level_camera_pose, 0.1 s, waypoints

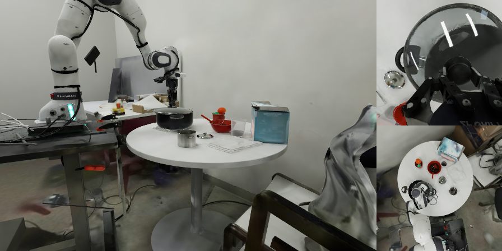R -101 168 1315, -1 100 -2, -35 1 94, 47. Camera 325, 0 22 97, 100 0 0
R475542579499600498465501594047

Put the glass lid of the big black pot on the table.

R472529574500600500465500594007
